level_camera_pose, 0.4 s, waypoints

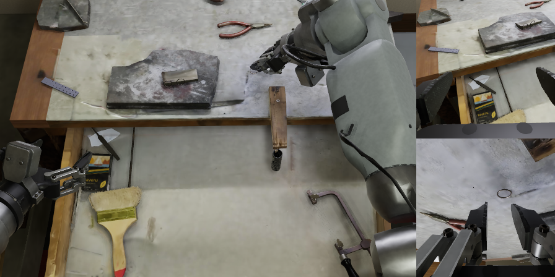R 58 833 686, -45 79 42, -66 3 -76, 28. L -269 748 447, 25 50 83, 96 0 -28, 84. Camera 859, -4 85 52, 100 5 0
R515708421455579542434503424028 L433687362525550583596500472084

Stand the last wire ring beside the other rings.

R513708421453578542434500425029
